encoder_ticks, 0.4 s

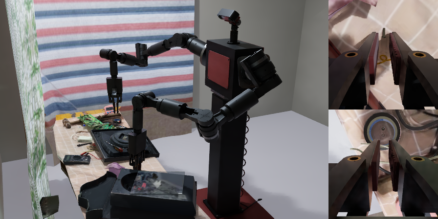R joints -73 39 99 -96 68 110 -40, 492 -443 76, -1 1 -100, 94 -34 -1, 10. L joints 28 74 -45 -63 -56 91 -5, 551 246 4, 4 0 -100, -77 -64 -3, 13. Camera 936 1676 867, -32 -88 -34, -94 34 0
1218,2494,3169,954,2818,3302,1589,10,2364,2892,1533,1335,1415,3086,1995,13

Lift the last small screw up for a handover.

1218,2494,3169,954,2818,3302,1589,12,2371,2900,1520,1342,1429,3087,2006,12
